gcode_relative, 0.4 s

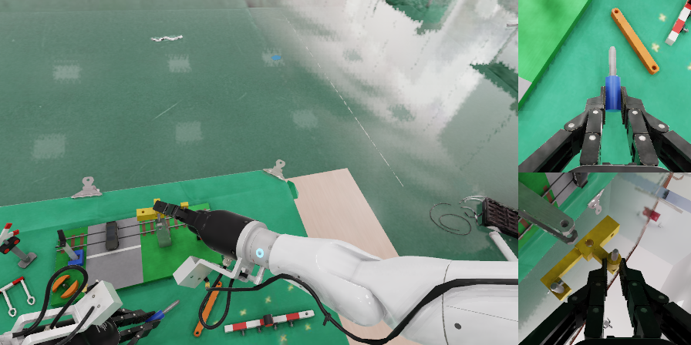R 605 12 180, 67 63 -40, -3 56 83, 14. L 424 61 53, 23 -67 -70, -89 -44 12, 16. Camera 231 -48 742, 59 -23 -77, -24 -97 9

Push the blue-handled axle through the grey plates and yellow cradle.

T1 G91 G1 X-0.2 Y0.3 Z0.0 A0.0 B0.0 C0.0 S0.0
T2 G91 G1 X40.0 Y-19.3 Z30.7 A-15.5 B15.6 C28.4 S0.0
